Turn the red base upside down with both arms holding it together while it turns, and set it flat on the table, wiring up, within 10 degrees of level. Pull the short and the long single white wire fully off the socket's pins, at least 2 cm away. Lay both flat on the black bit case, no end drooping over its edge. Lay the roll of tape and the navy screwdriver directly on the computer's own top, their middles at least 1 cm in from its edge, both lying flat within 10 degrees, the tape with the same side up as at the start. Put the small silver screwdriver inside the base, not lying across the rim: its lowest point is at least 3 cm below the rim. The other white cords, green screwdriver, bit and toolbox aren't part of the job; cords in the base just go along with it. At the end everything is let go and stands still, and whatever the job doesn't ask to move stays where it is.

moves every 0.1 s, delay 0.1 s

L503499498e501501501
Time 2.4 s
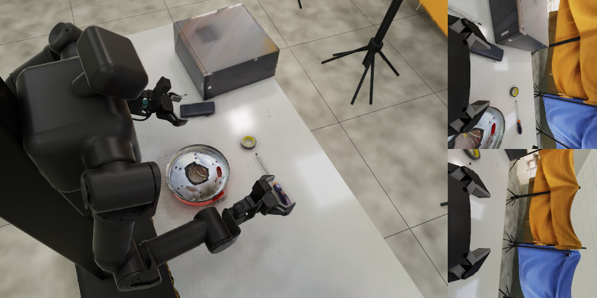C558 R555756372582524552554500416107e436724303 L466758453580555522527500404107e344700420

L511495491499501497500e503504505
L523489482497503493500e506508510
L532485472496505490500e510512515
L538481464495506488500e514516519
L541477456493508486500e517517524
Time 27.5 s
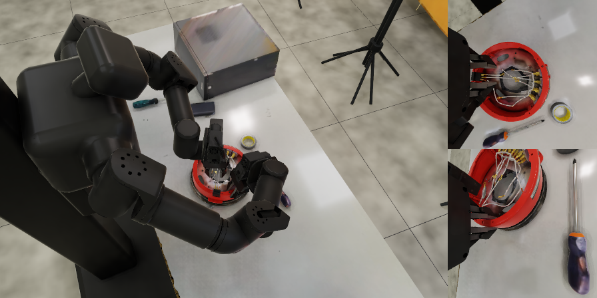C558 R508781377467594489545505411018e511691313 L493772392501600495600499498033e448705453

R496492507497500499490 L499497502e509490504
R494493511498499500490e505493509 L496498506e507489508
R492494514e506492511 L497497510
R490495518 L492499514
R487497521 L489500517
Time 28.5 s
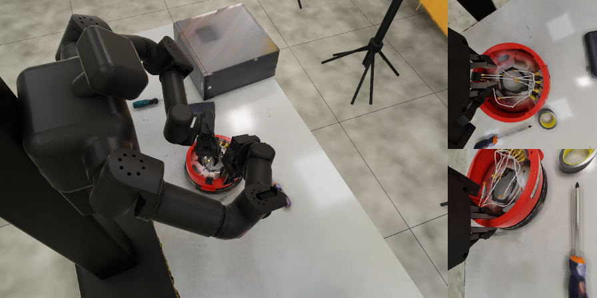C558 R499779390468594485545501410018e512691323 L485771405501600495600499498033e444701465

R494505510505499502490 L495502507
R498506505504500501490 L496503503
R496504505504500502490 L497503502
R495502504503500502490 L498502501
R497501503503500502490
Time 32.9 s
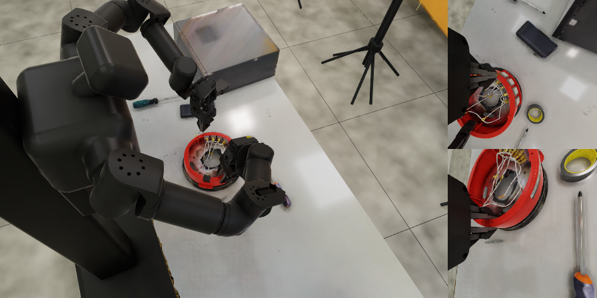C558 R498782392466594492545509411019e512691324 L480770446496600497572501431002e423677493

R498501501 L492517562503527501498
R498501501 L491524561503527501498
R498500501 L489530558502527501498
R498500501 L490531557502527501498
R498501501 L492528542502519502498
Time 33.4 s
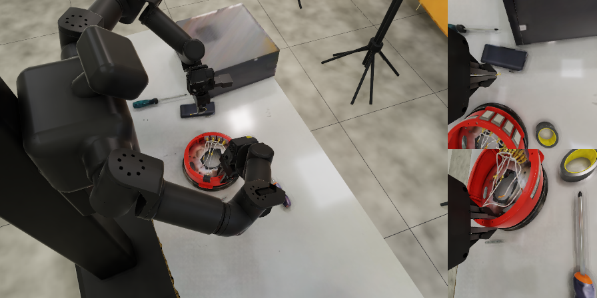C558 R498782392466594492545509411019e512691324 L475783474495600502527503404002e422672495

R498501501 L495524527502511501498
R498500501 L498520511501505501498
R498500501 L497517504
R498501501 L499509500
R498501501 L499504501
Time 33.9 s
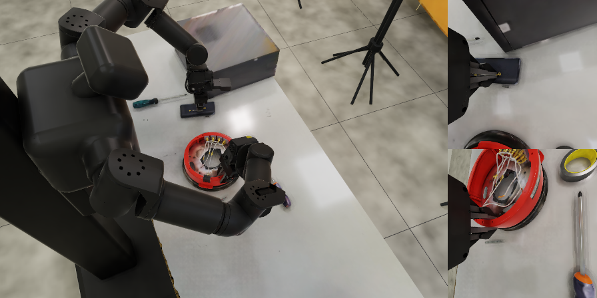C558 R498782392466594492545509411019e512691324 L473791481494600503518504402002e426674493

R498500501
R498500501
R498501501
R498501501
R498500501
R498500501
R498501501
R498501501
R498500501
R498500501
R498501501
R498501501 L500499500500500500514
R498500501 L500499500500500500513
R498500501 L500498500500500500511
R498501501 L500497500
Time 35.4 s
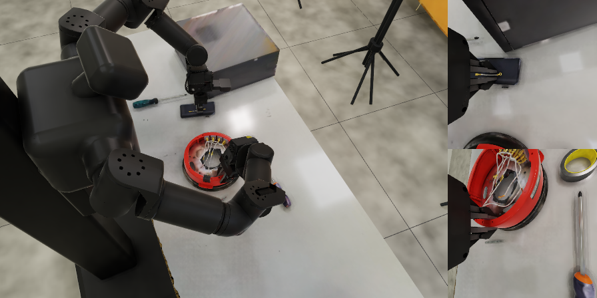C558 R498782392466594492545509411019e512691324 L473791481494600504518505402014e425674493

R498501501 L500486500
R498500501 L501476499
R498500501 L507468479498489500508
R498501501 L511465460497479500508
R498501501 L513468448496475500511
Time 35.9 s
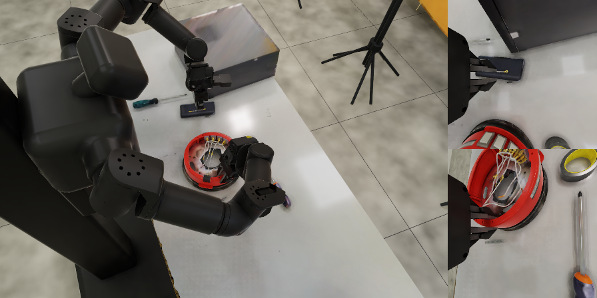C558 R498782392466594492545509411019e512691324 L474782476492600502529504404019e423671494

R498500501 L513471444496472501507
R498500501 L511478439496472501508
R498501501 L509484438496472501505
R498501501 L507493435495473502500
R498500501 L507498434495473502500
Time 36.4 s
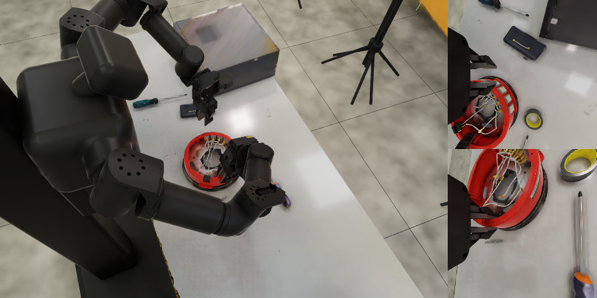C558 R498782392466594492545509411019e512691324 L481771445493599491577500436031e424677492

R498500501 L506501433495473502500e515538479
R498501501 L506502432495472502500e515545472
R498501501 L505504433494472502500
R498500501 L505503435495474502500
R498500501 L503506456496483501500
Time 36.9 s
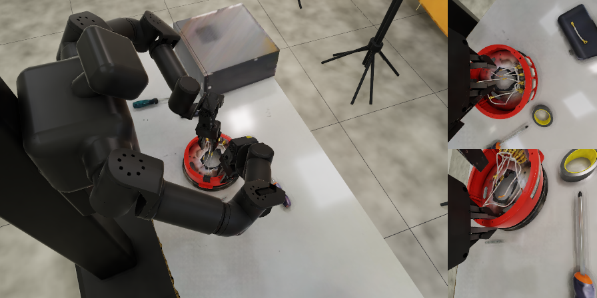C558 R498782392466594492545509411019e512691324 L486772417497598483598499479031e431692482

R498501501 L501510473497492500500e499526478
R498501501 L500508492499496500500e494516489
R498500501 L498503495
R498500501
R498501501
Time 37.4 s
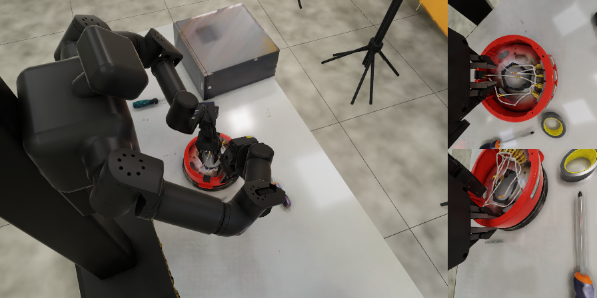C558 R498782392466594492545509411019e512691324 L486775407499598479600499490031e433701473

R498501501
R498500501
R498500501
R498501501
R498501501
R498500501
R498500501
R498501501
R498501501
R498500501 L500507500500500500481
R498500501 L500513499500500500481
R498501501 L498517497500500501487
R498501501 L498517496
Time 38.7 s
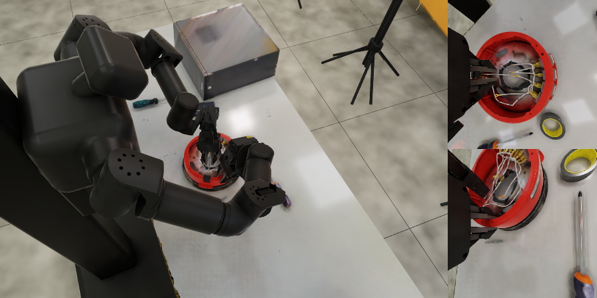C558 R498782392466594492545509411019e512691324 L487779407499598479600499491014e433702472

R498500501 L498513497
R498500501 L498509497e495508494
R498501501 L498505498500501500487e495507495
R498501501 L498503497500501500487
R498500501 L500501498500500500494
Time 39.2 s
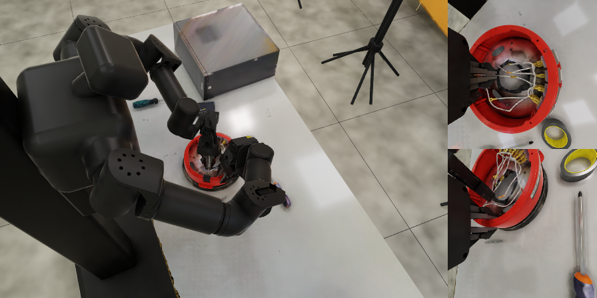C558 R498782392466594492545509411019e512691324 L486783407499598480600499490002e431705471

R498500501 L500502499
R498501501 L500502500
R498501501 L500501502
R498500501 L500501505
R498500501 L501501508
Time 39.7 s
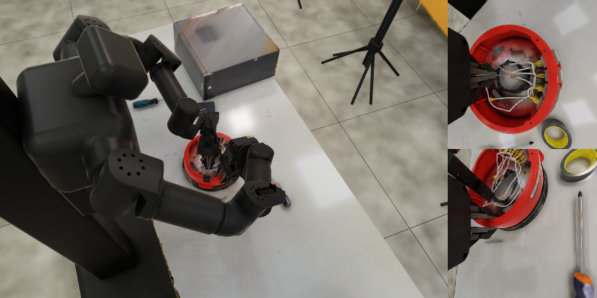C558 R498782392466594492545509411019e512691324 L487783407499598479600499490002e431705471

R498501501 L501501511
R497501501 L501501512
R498500501500500501520 L501487508500502500499
R498499501500500501520 L502475506500504500499
R498498501500500500517 L500467516501512499499
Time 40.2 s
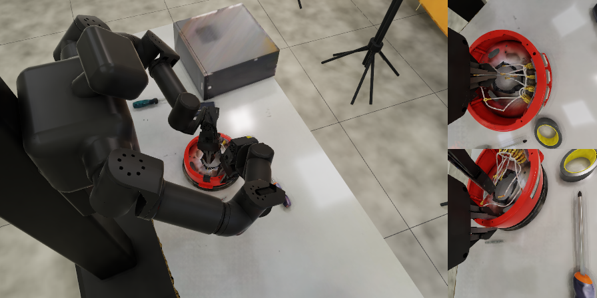C558 R498782393465594492545509411033e512691324 L486779412497598480599500488002e429700476

R499497501500500500505 L496466529503518498499
R501488501501499499500 L491478547505524498499
R503478502502499497500 L488490556505529498499
R501475492505497490500 L486497564506529498499
R496477481508494483500 L486498564506529498499
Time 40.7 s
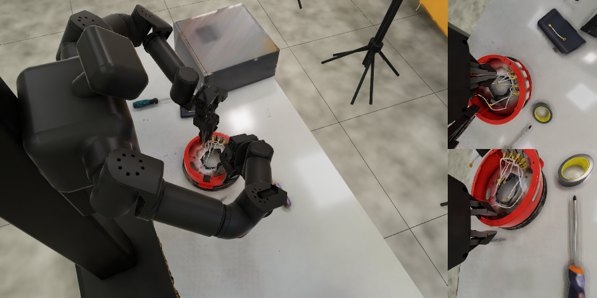C558 R499776391474596494547507412038e512689317 L481769434493599488584500445002e422686489

R487487468510493479500 L485503564506529499499
R481495463511492477500 L484507566506529499499
R478511465509493482500 L483518567506528499499
R479522472507494487500 L482526568506527499499
R485524481503497492500 L479530566505526500499
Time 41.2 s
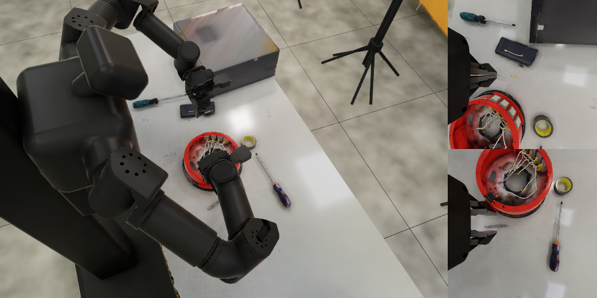C558 R496777376512599511559501419038e508688295 L473776466494600502544504410002e415676495

R488522487501498497500 L479530565505525500499
R494512496 L484527548504518501499
R496505497 L489524531503511501499
L495520512501506500499
L495518503
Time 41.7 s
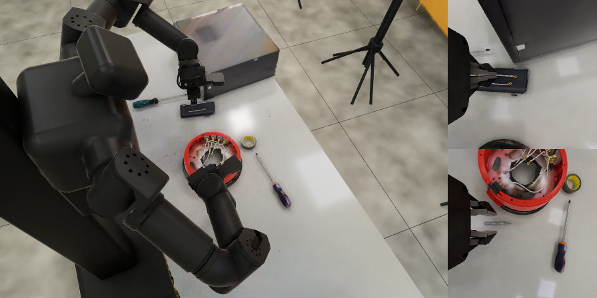C558 R494782373515598512560501420038e505690291 L467788486496600509517509402002e414675495

L498511498
L498504499
hold
hold
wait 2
R501510500500499500486 L500500499500500501514
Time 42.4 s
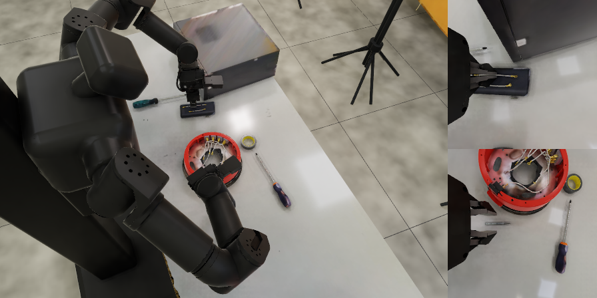C558 R493782373515598512560501420038e505691292 L466791487496600509516509402002e415677495

R501520499500498500486 L500500500500500501514
R500526497500497500490 L500499500500500500511
R500526497 L500498500
R500520497499498500500 L501486499500500500505
R500514498 L503475498500500499505
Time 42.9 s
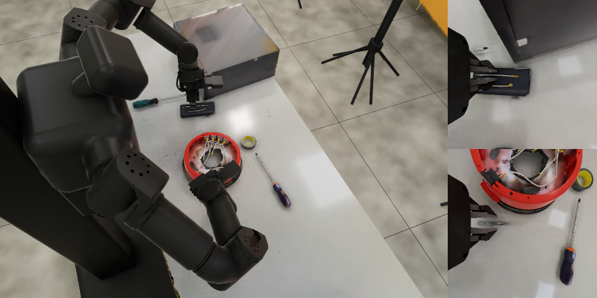C558 R494792373514598513563501422024e504693294 L465790486494599509516510402016e416677495

R500507499500499500476 L522475479500498496511
R499504499500500500476 L537481459500497494509
R500502499500500500486 L548487443499497493514
R500503499500500500493 L549491442499496493510
R499492500500499500493 L553496444498495492520
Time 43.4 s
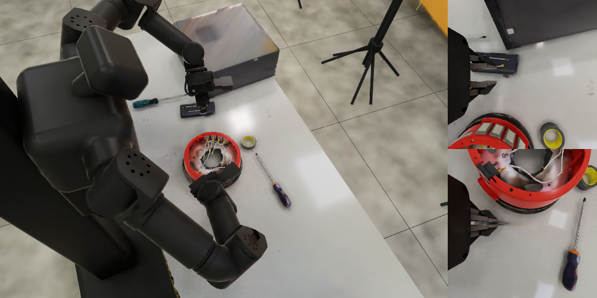C558 R494794373514598513564501423007e504693294 L483781468503599510524509403034e423678492

R498481501499498500493 L557498450498495491515
R499463506500497500493 L563502459499494491527
R500451510501496500493 L567505465499494491520
R497453519502488500493 L565507470500494491528
R493460527502481501493 L561506472500494492519
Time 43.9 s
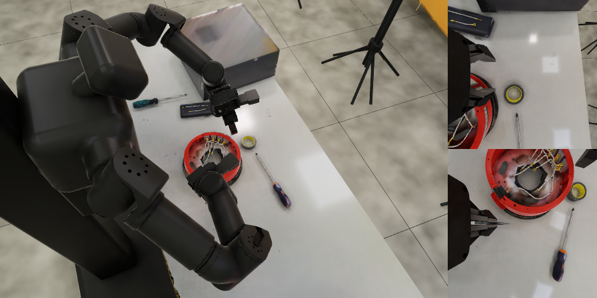C558 R491777376511598513571502429007e508689296 L515782448519598509534502406070e440685480

R489477534502476501493 L543505479499495494517
R488491538502473501493e514499539 L529503487499497496509e514510480
R487499537501471502493 L513503496500498499505
R488499538502471502493 L504501496
R489498538502472501493
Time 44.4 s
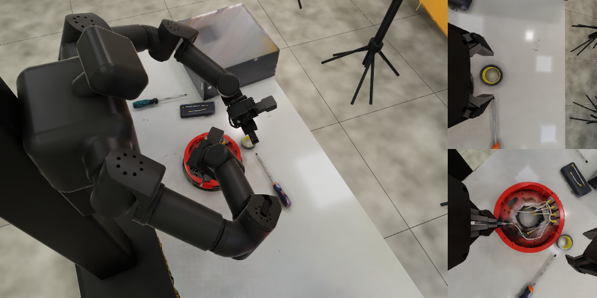C558 R482772391499598518594507467007e513686311 L529783442524597510539500408088e450689471

R487499537501472501493
R487505537501472501493
R487512537501472502493
R491525526500481501493
R496535516500490499493
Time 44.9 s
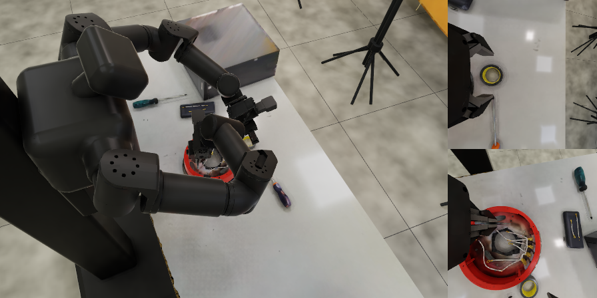C558 R474775409486597518598511516007e514684336 L529783442524597510540500408088e450690471

R497532504499496500493e488517510
R498521500e491515502
R499509500
R499503500
hold
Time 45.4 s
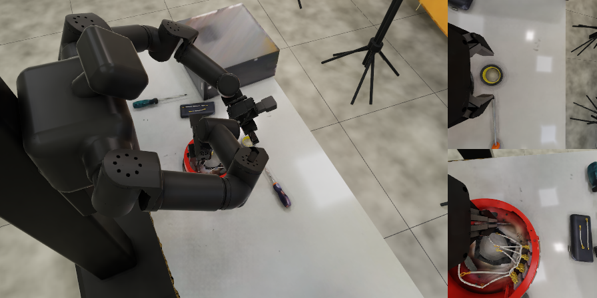C558 R473786412485598516597511522007e510689342 L529783442524597510539500408088e450690470

hold
hold
R501500500500500500514 L500510500
R501500500500500500510 L500520500
R501498500500500500508 L498525501
R501497500 L498525501
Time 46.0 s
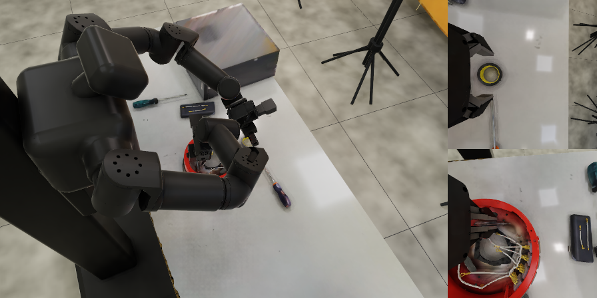C558 R473786412485597516597512522016e510688341 L529789442524597509539499408088e450692468

R503487499 L499519501
R506477498501499499500 L499513501
R518465495504498499507e513486479 L500506502500500499462
R526457491505498499507e517479470 L500503501500500499462
R547471482508497498513 L500502501500500500472
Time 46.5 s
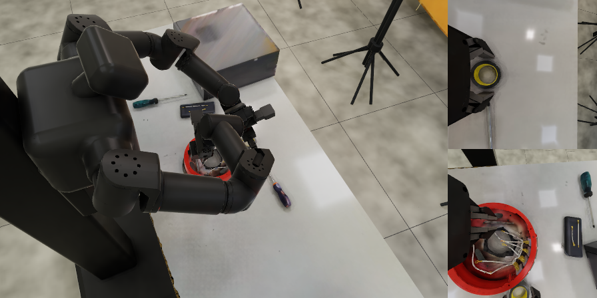C558 R478773409485597519596511524022e514683333 L528795442524597509539499408065e451694465

R560488476510495498509 L500502501500500500486
R568499466509496498513 L500503501500500500486
R565499467509496498509 L499503501500500500486
R567500466508496498513 L499492501
R567500466508496498509 L498480501
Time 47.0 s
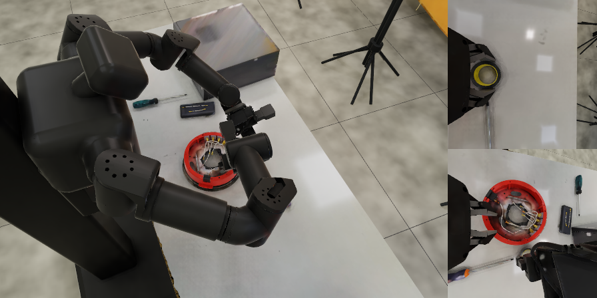C558 R509770397483592535593503535040e519672310 L528794441524597509539499408065e450693467

R568501466508497498513 L501462502
R568501466509497498509 L503452503500499499490
R569501466509497498514 L494450520500497499490
R568503465508497498509 L484453535500496499490
R558515470507497499510 L476458552501494499490
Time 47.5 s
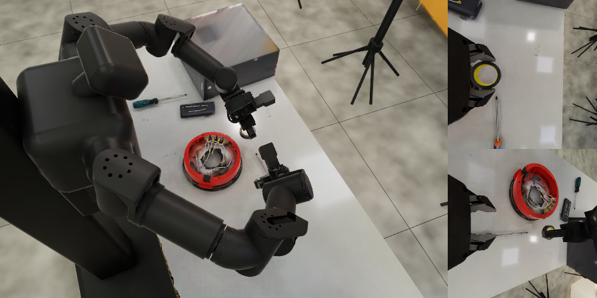C558 R543770382482585550590494543059e516672299 L524774449523597511543500410065e443685478

R550526474506498499505 L473461554500493499490
R528529484504499499500 L471462557500492499490
R514527490 L472462556500493499490
R504515497 L472462556500493499490
R501505499 L472462558501493499490
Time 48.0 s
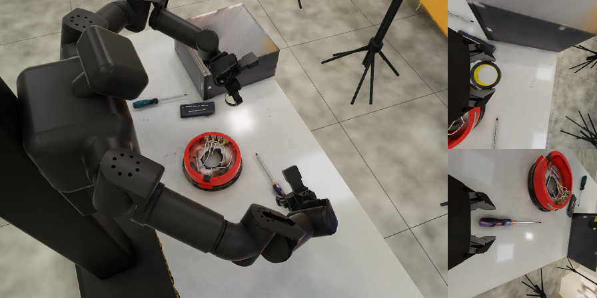C558 R556780375482582555589490545064e515681305 L508756476521597513554499416065e422674493

L471470559501493499490
L470477560501493499490
L468489561500494499490
L468497562500495499490
L467502563501495500490
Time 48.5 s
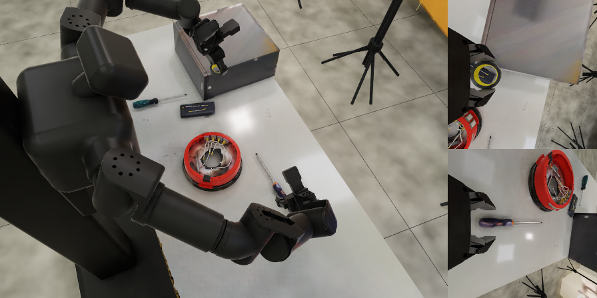C558 R556780375482582555589490545064e515682306 L492747506521597515562499421065e405665498

L468502562501494500490
L468502561501494500490
L469502559500495500490
L477506544500496500490
L484509530501497500490
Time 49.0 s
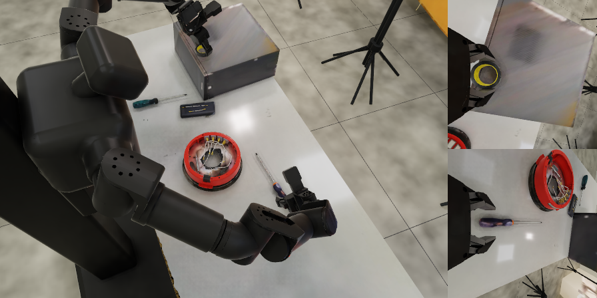C558 R557780375482582555589490545064e515682306 L477749534520597517568499426065e399663499

L493512512
L497514504
L500509500
L499503501
hold
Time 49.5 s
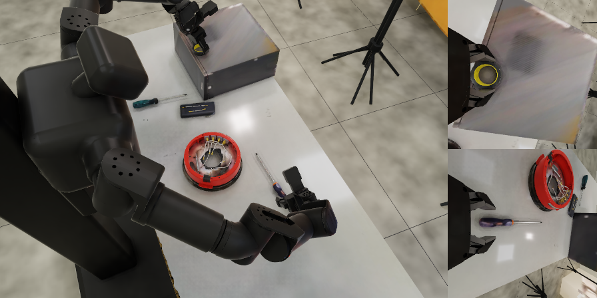C558 R557780375482582555589490545064e515683306 L475754536519597517568500427065e399663499

hold
R500510501500500500490 L500500501500499500521
R500520502500500500490 L500499501500499500521
R497527502500500501492 L500498501500500500517
R497527501 L500497501
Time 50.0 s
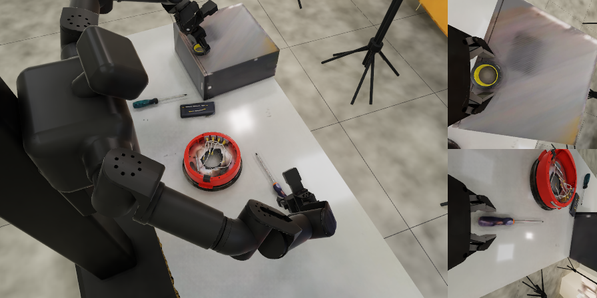C558 R557786376482581555589489545055e513687311 L475754537519597517568500427084e399663499

R498522500 L500487501
R498516500 L501478501
R498509500499500500460 L511474485499498500500
R498506499499500500460 L520476469498496501500
R498503499500500500460 L530487452496496501500
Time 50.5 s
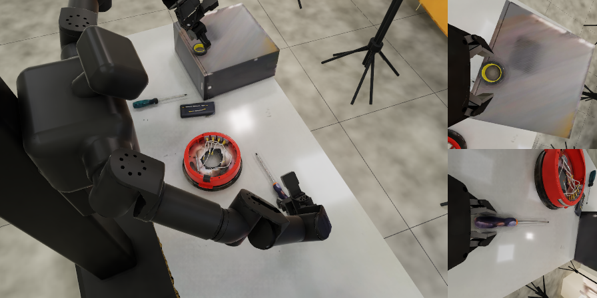C558 R557792376482581555589490544030e509695320 L477745531516597516571500430084e400662499

R498503499500500500470 L534496444496495502500
R498504499500500500470 L534502438495495503500
R498504500500500501470 L532503438495495503500
R498493500499502501490 L532503439495494503500
R498483499499503500490 L533504438495494504500
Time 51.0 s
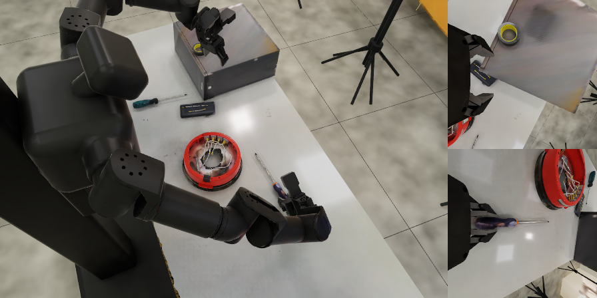C558 R557792376482581556589490544030e509694319 L493744505511599511578498438084e409665498

R494464504500505500490 L533508439495495504495
R493454510501509500490 L533512439495495503495
R481460528501513500490 L531515440495494503490
R471473541501516500490 L531516439495494504492
R460482552501516501490 L531517441495494504489
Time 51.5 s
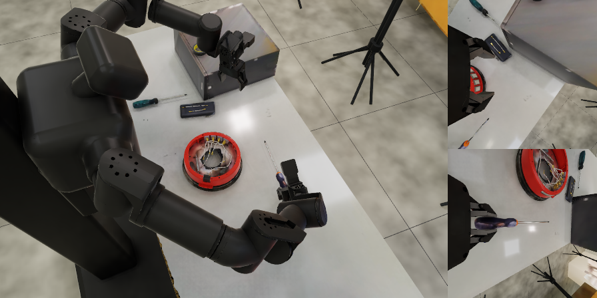C558 R552776385496582557597489521030e515678301 L512749472503600502586498449075e429674491

R462486551501518501490 L531517441495494503492
R461488553501518501490e500512515 L528516447495494503490
R460489553501517501490e498519522 L526514451496495503494
R459490553501517501490 L519510466497496503494
R460490552501518501490 L513507477498498502500
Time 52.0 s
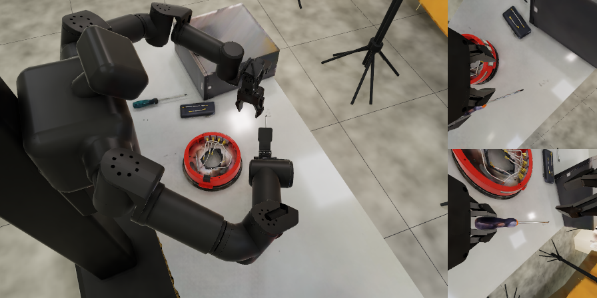C558 R537771407515582555599489489030e516680306 L525756448499600495590499456062e446681479

R461491551501517501490 L506503492
R463492548501517501490 L502501497
R473495536501513501490
R480498524501508501490
R492500511501504500490
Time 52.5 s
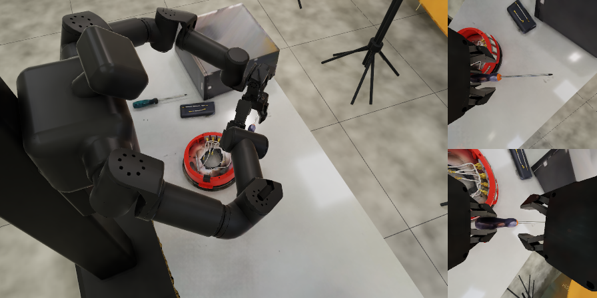C558 R521766429531582549591489461030e512691323 L528757444498600494591499458060e450682475

R496500505
hold
hold
L499508499499499500494
L498517498499499500494
L496522497499499501500
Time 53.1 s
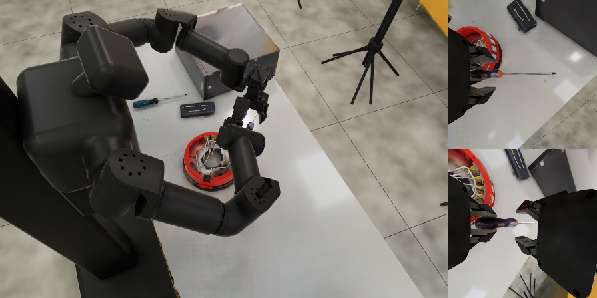C558 R520766431531581549591490459030e511692325 L528760444498600493591499459055e450683474

L496523496499499501500
L497519497499499501500
L498515498
L499508499499500500460
L499505499499500500460
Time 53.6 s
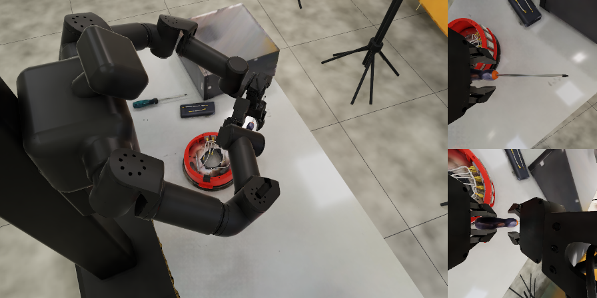C558 R520766430531581549591490459030e511692325 L527768443497600491592499460049e450687472

L499503500500500500460
L500503501500500500471
L500502501500500500471
L499502501500500500471
hold
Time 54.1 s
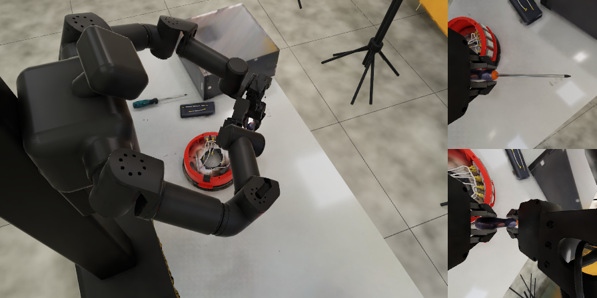C558 R520767430531581549591490459030e511692325 L526769442497599490592499460030e450687472

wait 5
R499499500500500500521
R499498500500500500521
R499498499500500500518
R500500497499500500505 L502498499
R500500496 L502498499
R500500496 L502498499
